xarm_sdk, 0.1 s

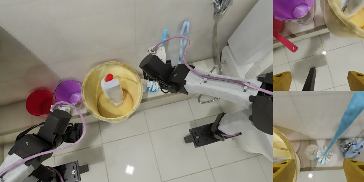R 319 -164 359, 67 -5 -74, -5 -100 2, 61. L 170 232 321, 39 -12 -91, -29 -96 0, 70. Camera 4 2 1078, 30 -8 -95, -26 -97 0
right.set_servo_cartesian([319.4, -163.5, 359.4, 178.5, -42.4, -1.9])
right.set_gripper_position(546)
left.set_servo_cartesian([170.2, 231.9, 321.3, -180.0, -23.8, -17.0])
left.set_gripper_position(629)

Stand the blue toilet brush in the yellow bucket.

right.set_servo_cartesian([322.9, -180.0, 399.7, 179.9, -56.9, -9.6])
right.set_gripper_position(536)
left.set_servo_cartesian([169.0, 234.2, 323.3, -179.7, -24.3, -16.5])
left.set_gripper_position(634)
